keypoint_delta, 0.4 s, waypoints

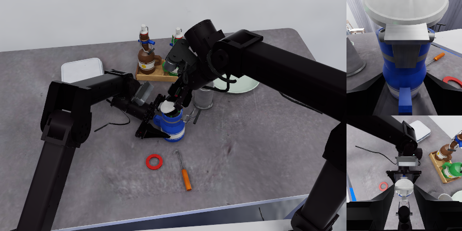R -4 523 472, -56 79 23, 38 -1 93, 44. L -9 680 475, 89 29 -36, -38 0 -93, 74. Camera 717, 0 80 60, 100 0 0

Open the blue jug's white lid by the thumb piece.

R457495516502499507499498498 L500500500515500538485500462
